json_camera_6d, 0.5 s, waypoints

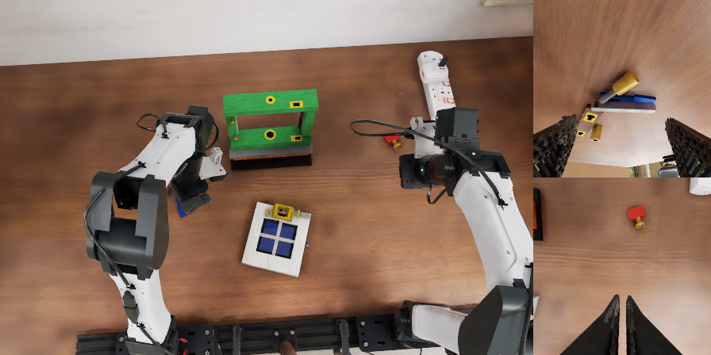R 307 -14 824, -2 0 100, 100 -7 2, 5. L -202 39 913, -28 50 82, 53 79 -30, 90. Camera 909, -1 -36 -93
{"right": {"position": [0.307, -0.014, 0.824], "rotation": [-0.068, -0.998, 0.001, 0.997, -0.068, 0.023], "gripper": 0.005}, "left": {"position": [-0.202, 0.039, 0.913], "rotation": [0.800, -0.352, 0.485, 0.530, 0.793, -0.299], "gripper": 0.090}}

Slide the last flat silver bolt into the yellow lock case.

{"right": {"position": [0.307, -0.014, 0.824], "rotation": [-0.068, -0.998, 0.001, 0.997, -0.068, 0.023], "gripper": 0.004}, "left": {"position": [-0.206, 0.052, 0.932], "rotation": [0.803, -0.332, 0.496, 0.520, 0.797, -0.308], "gripper": 0.091}}
